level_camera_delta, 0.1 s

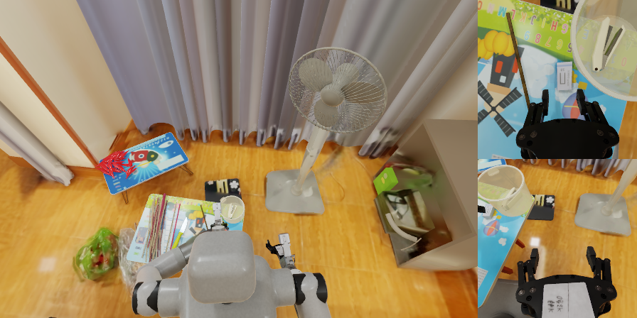R 196 1296 377, -17 57 81, 98 -1 20, 70. L -92 1417 502, -7 85 52, 99 0 13, 41. Camera 1482, 1 84 55, 100 -1 0

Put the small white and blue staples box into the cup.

L501519506500498499499
